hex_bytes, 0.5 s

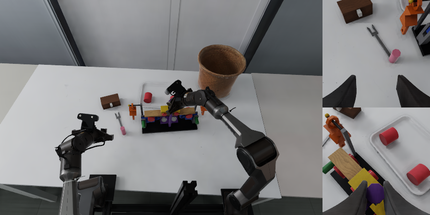R 57 727 521, -50 75 42, 64 0 77, 20. L -255 743 377, 10 74 66, 99 0 -14, 49. Camera 937, 1 83 56, 100 -2 0

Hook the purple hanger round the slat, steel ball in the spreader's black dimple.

7A67F6874800800800FFF800800800800800800818
